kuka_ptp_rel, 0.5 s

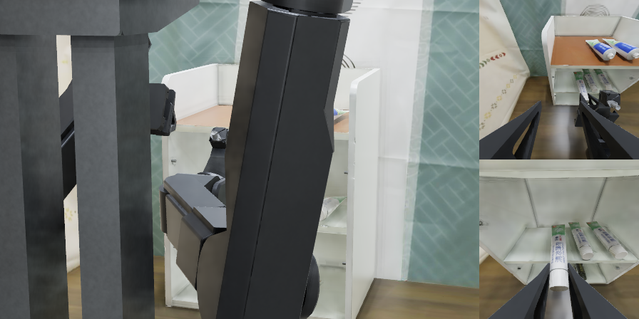R joints -2 -10 37 -86 9 -38 22, 437 25 207, 95 1 -30, 1 -100 0, 27. L joints -10 5 -21 132 -18 13 -60, 346 119 343, 91 1 -42, 1 -100 0, 59. Camera -768 -379 532, 93 30 -20, 31 -95 0

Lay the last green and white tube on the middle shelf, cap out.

R: PTP_REL {A1 -8.15, A2 1.02, A3 1.21, A4 7.23, A5 -6.35, A6 -1.97, A7 -0.24}
R: GRIP(0.0)
L: GRIP(60.3)
